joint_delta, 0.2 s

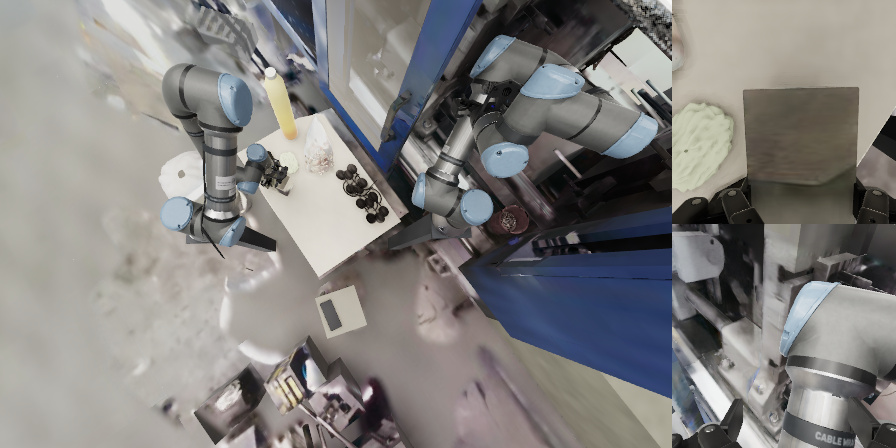R joints 65 -35 -108 -184 81 167, 259 -428 1520, 81 -21 -54, -18 -98 11, 88. L joints -109 -139 -146 15 90 98, 258 273 900, 0 0 -100, -89 45 0, 71. Camera -197 -26 2188, 17 0 -99, -2 -100 0

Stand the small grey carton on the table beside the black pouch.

L500506497497500499465
